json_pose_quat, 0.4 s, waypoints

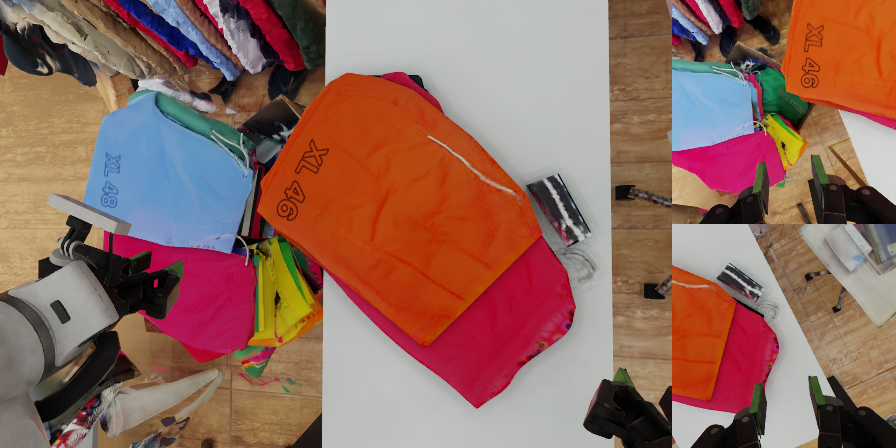R 406 -262 497, 28 -4 -96, -34 -94 -6, 44. L 519 288 497, 28 -4 -96, -26 -96 -3, 43. Camera 549 -97 1055, 4 26 -96, 1 -97 -26
{"right": {"position": [0.406, -0.262, 0.497], "rotation": [0.006, -0.974, 0.176, -0.142], "gripper": 0.044}, "left": {"position": [0.519, 0.288, 0.497], "rotation": [0.002, 0.981, -0.133, 0.144], "gripper": 0.043}}

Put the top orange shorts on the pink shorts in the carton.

{"right": {"position": [0.458, -0.183, 0.412], "rotation": [0.003, -0.953, 0.298, -0.061]}, "left": {"position": [0.653, 0.230, 0.411], "rotation": [0.002, 0.970, -0.237, 0.059], "gripper": 0.044}}
